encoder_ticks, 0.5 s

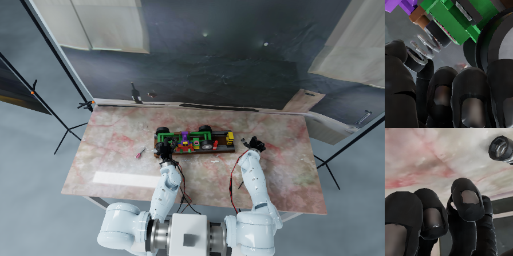R joints -71 -64 69 -67 -39 35 -7, 594 -363 62, 61 36 -71, -50 86 0, 38, tips -37 -118 202, -11 -165 193, -6 -127 125, 12 -123 117, 18 -112 91. L joints 97 -96 -78 -89 50 13 33, 521 119 181, 83 -56 -1, 56 83 3, 22, tips -5 129 210, 9 150 196, 4 121 123, 13 120 110, 29 119 94. Camera -91 -23 1274, 54 3 -84, 5 -100 0
1235,1319,2832,1290,1606,2449,1969,38,-37,-118,202,-11,-165,193,-6,-127,125,12,-123,117,18,-112,91,3147,953,1166,1034,2613,2192,2424,22,-5,129,210,9,150,196,4,121,123,13,120,110,29,119,94

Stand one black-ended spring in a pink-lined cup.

1235,1319,2832,1290,1606,2449,1969,41,-36,-118,202,-11,-165,192,-7,-127,124,12,-123,117,18,-112,91,3143,955,1164,1052,2610,2179,2434,0,-5,129,210,9,150,196,4,121,123,13,120,110,28,119,94
